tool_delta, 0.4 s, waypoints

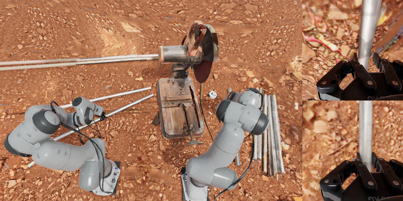R 690 1227 485, -4 95 -29, -99 0 14, 28. L -346 1219 531, 27 95 14, -47 0 88, 41. Camera 1249, 2 87 48, 100 -2 0

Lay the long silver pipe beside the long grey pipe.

R524500424500499500472 L490545472503511507499
